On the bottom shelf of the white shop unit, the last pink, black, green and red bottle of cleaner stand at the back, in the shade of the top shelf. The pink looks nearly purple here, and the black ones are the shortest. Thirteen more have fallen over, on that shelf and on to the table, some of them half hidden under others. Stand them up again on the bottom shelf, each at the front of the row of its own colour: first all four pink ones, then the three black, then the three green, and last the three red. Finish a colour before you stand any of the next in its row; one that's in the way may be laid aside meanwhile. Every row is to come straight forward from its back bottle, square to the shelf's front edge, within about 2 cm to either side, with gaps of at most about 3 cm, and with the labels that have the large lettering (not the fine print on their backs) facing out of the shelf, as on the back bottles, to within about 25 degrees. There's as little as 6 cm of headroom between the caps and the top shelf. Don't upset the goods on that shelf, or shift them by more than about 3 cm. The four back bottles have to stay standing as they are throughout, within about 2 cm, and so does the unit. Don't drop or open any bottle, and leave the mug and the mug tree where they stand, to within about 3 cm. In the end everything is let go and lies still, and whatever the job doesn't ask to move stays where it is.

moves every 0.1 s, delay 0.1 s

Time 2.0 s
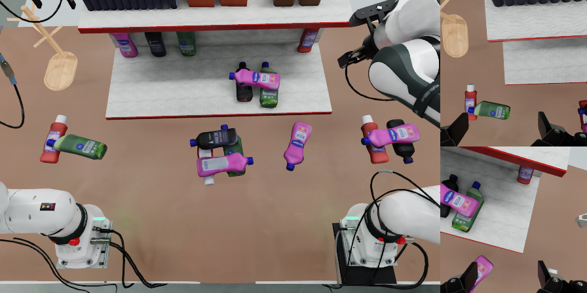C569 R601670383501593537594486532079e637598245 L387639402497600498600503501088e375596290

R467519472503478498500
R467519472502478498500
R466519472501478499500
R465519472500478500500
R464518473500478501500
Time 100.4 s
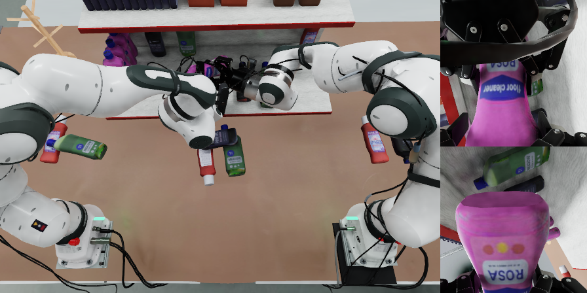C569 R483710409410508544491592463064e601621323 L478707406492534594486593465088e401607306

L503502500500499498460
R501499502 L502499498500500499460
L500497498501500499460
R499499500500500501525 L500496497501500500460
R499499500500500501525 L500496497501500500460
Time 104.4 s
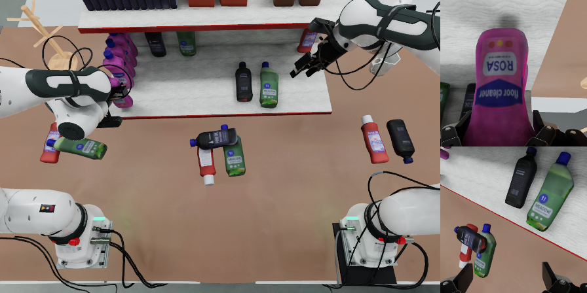C569 R571696389455589491579544543088e631595287 L392721401496557582400502494077e376594284

R551486480507495483500 L502502520497503502490
R551486480506497482500 L503506512496502501490
R550487479506498481500 L501507506496502501490
R547487480505500482500 L500506504496502501490
R541489480504501484500 L500504504496502501490
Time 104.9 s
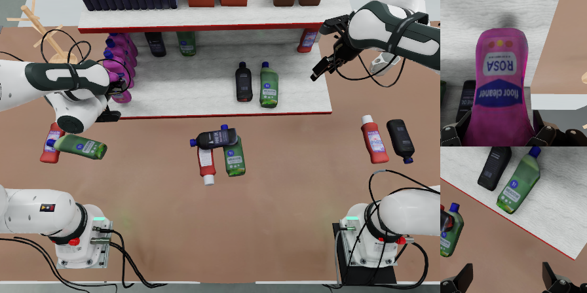C569 R588693386478598497581520555088e633593278 L392721405497557582400501496077e376595287

R535490481502502487500 L500502504497501501490
R525493484501503491500 L499501504
R521494486501504493500 L500501502
R519495488501505493500
R519495488500505494500 L502501499
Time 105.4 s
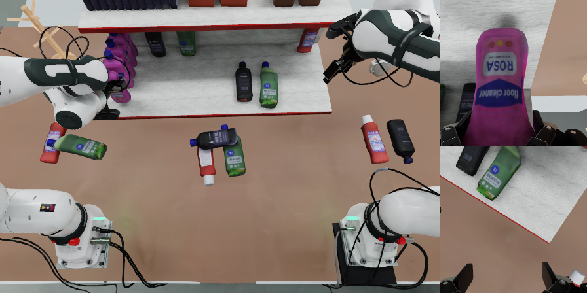C569 R596691384490600499582509556088e633593272 L391722406497559581400500497077e375595288

R518494487500505494500 L502500498
R517494487500505495500 L502499499
R516494488501505495500 L502499499
R515494488501505495500
R514494488501505495500
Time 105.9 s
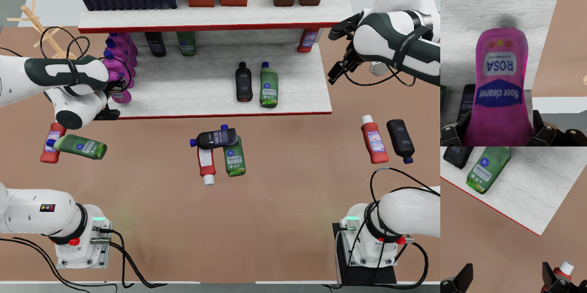C569 R601690383497600499583503556088e633593271 L392722406498560580400500497077e375595289

R511495488501504497500
R508495488501504498500
R507496489500504499500
R507496489500504499500
R507496490500504499500
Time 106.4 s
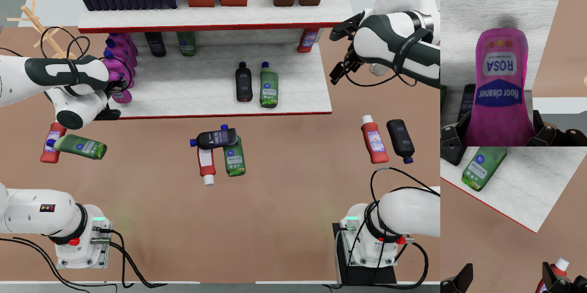C569 R602690383499600500583501555088e633593270 L392722406498560580400500497077e375595289

R506496490500504499500
R505496491501504499500
R503497493
R502498496
hold
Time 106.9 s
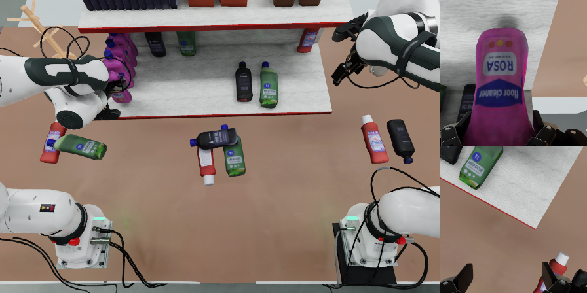C569 R604689381500600500585499552088e633594267 L392722406497560580400500496077e375595289

hold
R499502502
R499502503
R499502503
R499501503
R499501503
R499501503
R499501503
R499501503
R499501503 L498501506
R499501503 L497503513
R499501503 L497506517
R499501503 L498510520499501501490
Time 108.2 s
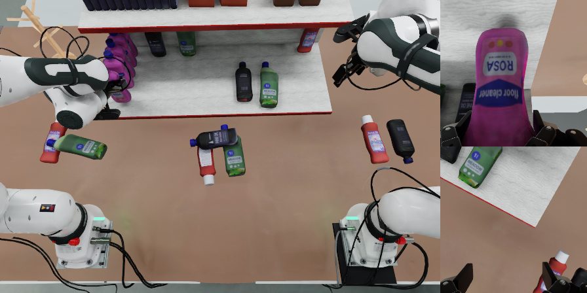C569 R604689380501600501585499552088e633594266 L391722407497559581400500496077e375596289

R499500503 L499513522
R499500502 L500517523
R499499501 L501518523
L502519521
L503519518
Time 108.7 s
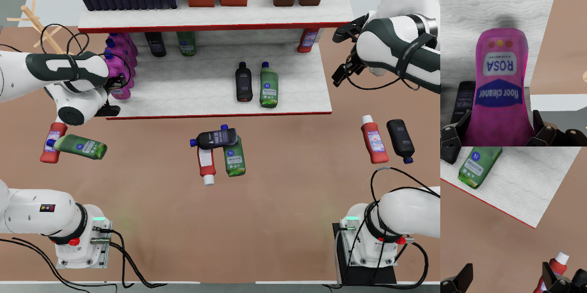C569 R604689380501600501585499552088e633594267 L390723411496558581400499496077e375596293

L502519516
L502518514
L502516512
L503515511
L503513510
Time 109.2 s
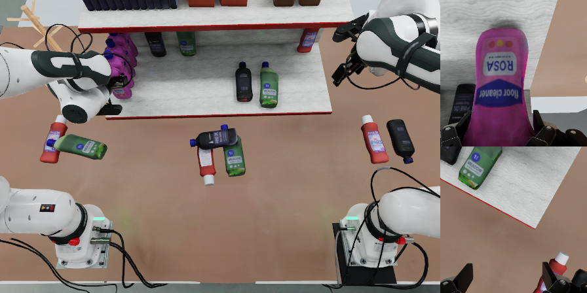C569 R604689381501600501585499552088e633594267 L391726413496559581400499495077e375598297

L503512507
L503511504
L503510504
L503510504
L503510504
L503510504
L503510504
L503510504
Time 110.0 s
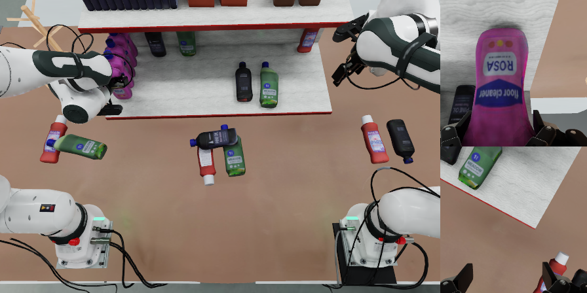C569 R604689381501600501585499552088e633594267 L391727413496559581400499495077e375598298

L503509505
L503507505
L503504505
L502502503
L502502500
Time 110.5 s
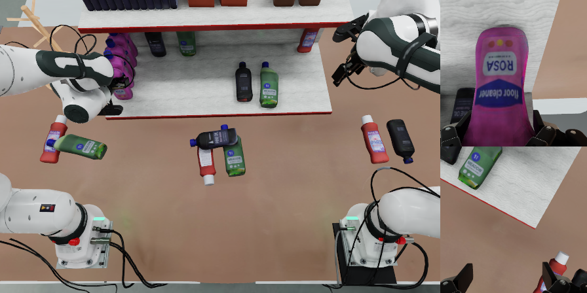C569 R604689380501600501585499552088e633594267 L391729415497559581400498497077e375599300

L501502498
L501502497
L501502497
L501502497
L501502497
L501502497
L501502497
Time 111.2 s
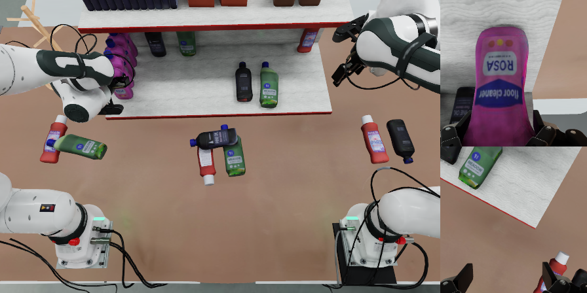C569 R604689380501600500585499552088e633594267 L391729415497559581400499497077e375599301

L501502497
L501502497
L501501497499501500514
L501501497499501500511
L500501497499500500511
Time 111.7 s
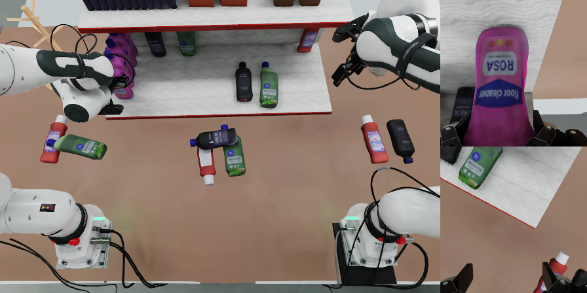C569 R604689380501600500585499552088e633594267 L391729415497559580400499497082e375599301

L500500498499500500507
L495501496
L493502493498500501500
L492503489
L491504486497500501500
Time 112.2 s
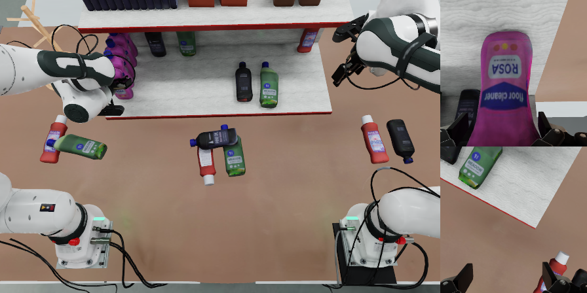C569 R604689380501600500585499552088e633594267 L393730413499561579400500498088e375599300

L493496480
L496487475
L499476471500495499500
L501467468500490498500
L506463469500485496500
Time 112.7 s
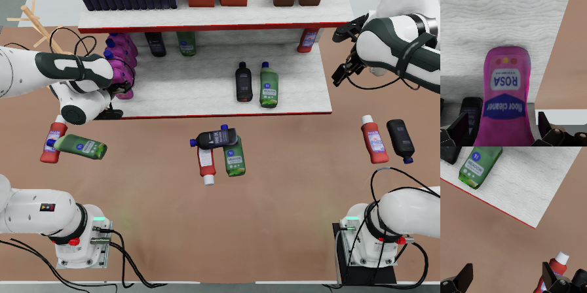C569 R604689380501600500585499552088e633594267 L393731408498565576400502496088e375598298

L510463471500483496500
L515467474500482494500
L518472477499482493500
L521477479498481490500
L523480481497480489500
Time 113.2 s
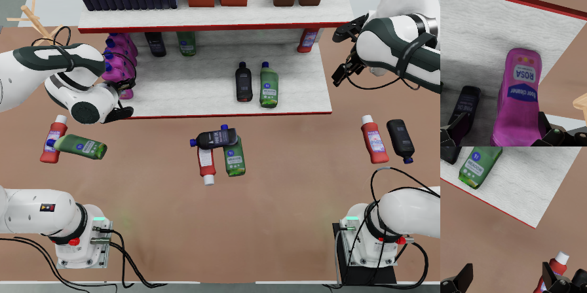C569 R604689380501600500585499552088e633594267 L402720400488569572405514471088e377595284

L523483482496480487500
L523484483496481487500
L522486483496481486500
L522488483495481486500
L522490483494482486500
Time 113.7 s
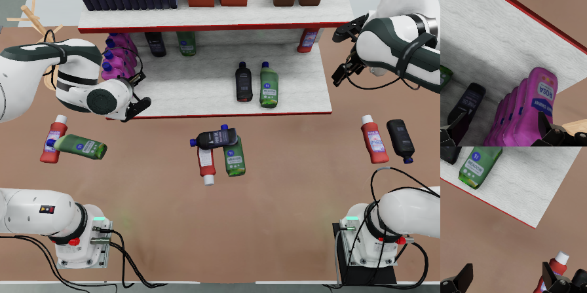C569 R604689380501600500585499552088e633594267 L415716396489576564421532448088e379594279

L522491482494482485500
L521493482493483485500
L521494481493483485500
L522495481492484484500
L523496480491485484500
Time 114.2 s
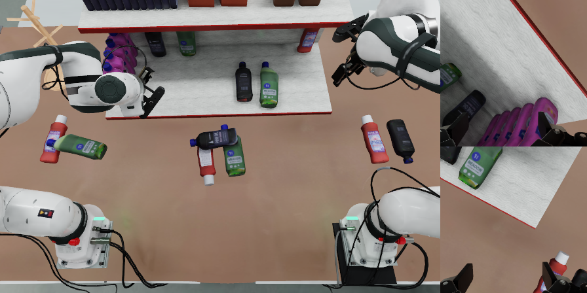C569 R604689380501600500585499552088e633594267 L427714392494583556441542431088e379594277

L524497480490486483500
L524497480490487482500
L524499479489487482500
L524501478488488482500
L525504475487489481500
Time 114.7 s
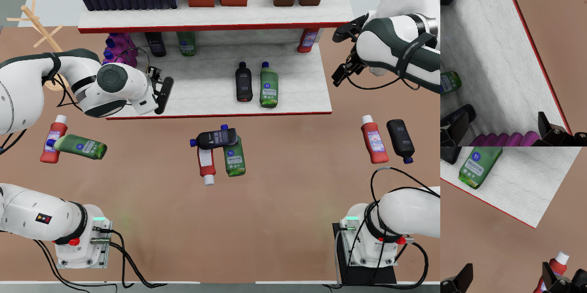C569 R604689380501600500585499552088e633594267 L440713386506589546467545417088e379594276

L527507473486489481500
L528510472485490481500
L529512471485491482500
L530515470485492482500
L531518470485493483500
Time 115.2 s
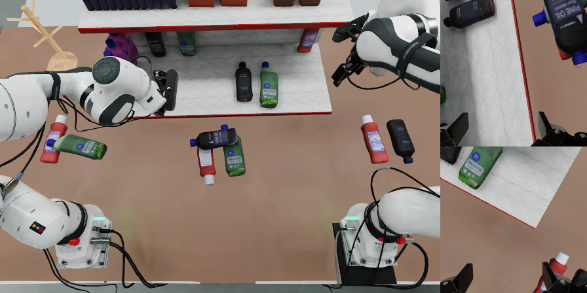C569 R604689380501600500585499552088e633594267 L454713377525591533492536407088e379594276

L530521470485494484500
L530522470486495486500
L530523471487496487500
L531522471488496488500
L532523473489497489500
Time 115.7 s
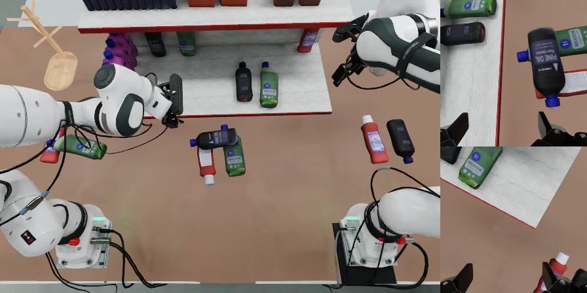C569 R604689380501600500585499552088e633594267 L467718364543588519508518402088e381594279

L533523474489498490500
L532526475491499492500
L532528475491499493500
L524522483494500495500
L523523485495501496500
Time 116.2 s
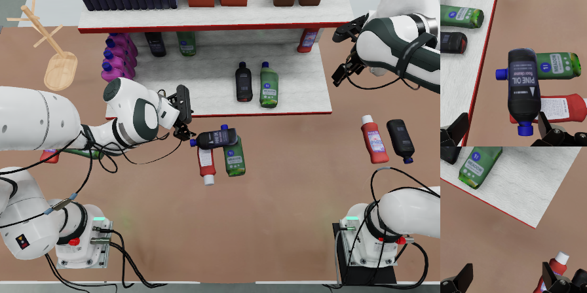C569 R604689380501600500585499552088e633594267 L478725355552585512514506401088e387596282

L522522488496501496500
L522523488496501496500
L518519490497502498500
L516519494498502498500
L514517497
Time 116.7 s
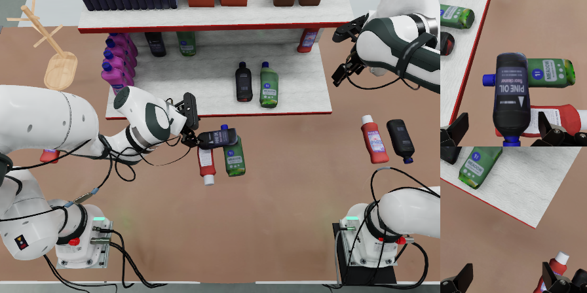C569 R604689380501600500585499552088e633594267 L483730352554584510514502401088e393597285

L513516498
L512516498
L512515498
L511515498
L511514498
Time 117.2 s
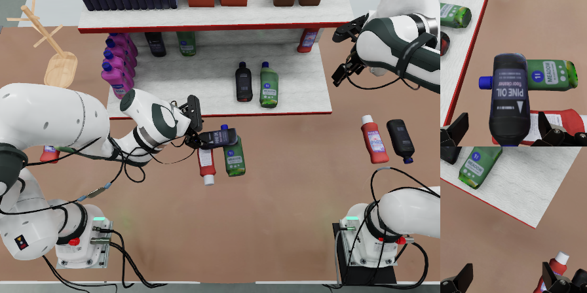C569 R604689380501600500585499552088e633594267 L485734352555583509514501401088e397599288

L510513498
L508511498
L506509498
L505507498
L504505497
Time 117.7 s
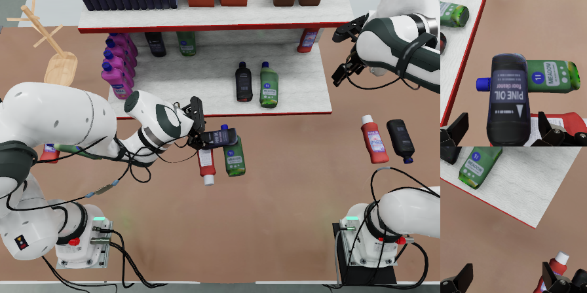C569 R604689380501600500585499552088e633594267 L487736352555583508514501401088e400600289

L503505497
L503505497
L503505497
L503504499
L502502500
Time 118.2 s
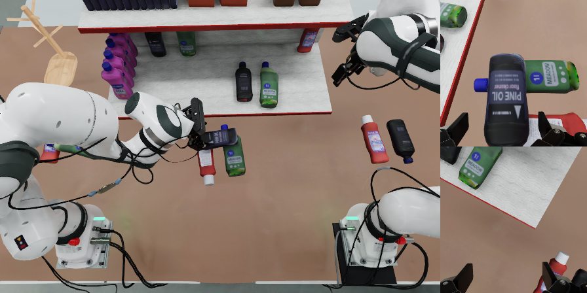C569 R604689380501600500585499552088e633594267 L488737351555583508513501401088e401601290

hold
L499499502
L499499501
hold
hold
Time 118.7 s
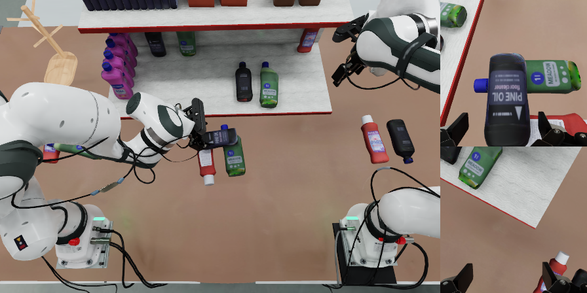C569 R604689380501600500585499552088e633594267 L488738352555583509513501401088e402601290

L500499498
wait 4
R496503502500494501500 L502503501500500501500
R491505504501488503500 L505506503500499502500
R485509507502481504500 L510513504500498503500
R480513510503477505500 L515521505501497505500
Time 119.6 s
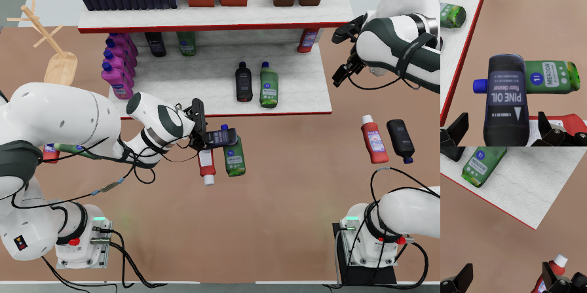C569 R603689380500600501581499558088e633594267 L489738351555583508513501401088e402602290

R477517513503475506500 L517526507501497505500
R475520515503475506500 L517530508501497504500
R474522517503474506500 L516529508500497503500
R474523518503474506500 L514527508501497503500
R473524519504474506500 L512523508502498503500
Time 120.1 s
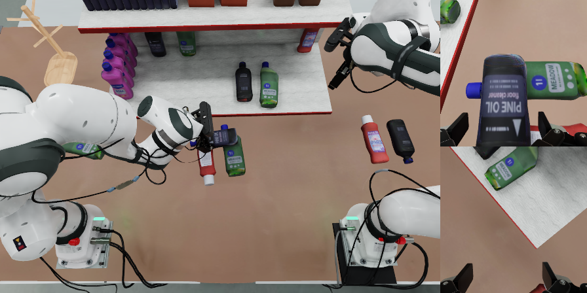C569 R597692382494600505557500582088e634593269 L494745352554584508513500401088e409606294

R473524519504474505500 L511519506502498502500
R473524519504474505500 L509516505
R472523519504474504500 L507513504
R472523519505474504500 L506511502
R471523520505474504500 L505509500502499502500
